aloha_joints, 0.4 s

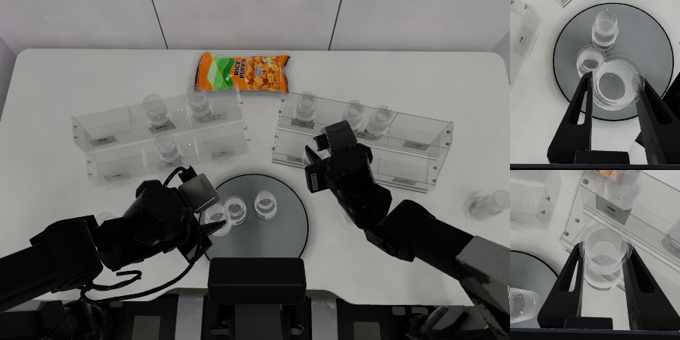R joints 44 92 -53 -6 -17 11, 316 -104 156, 79 34 -52, 40 -92 0, 31. L joints -60 79 -65 29 3 -3, 175 75 190, 41 -59 -70, -81 -59 2, 34. Camera 0 -1 865, 36 2 -93, 3 -100 -1
[-1.044, 1.386, -1.130, 0.508, 0.054, -0.055, 0.35, 0.771, 1.601, -0.921, -0.109, -0.305, 0.188, 0.33]

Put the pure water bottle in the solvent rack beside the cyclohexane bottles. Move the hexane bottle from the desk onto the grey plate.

[-1.122, 1.712, -1.346, 0.426, -0.170, 0.174, 0.21, 0.512, 1.524, -0.771, -0.218, -0.123, 0.076, 0.20]
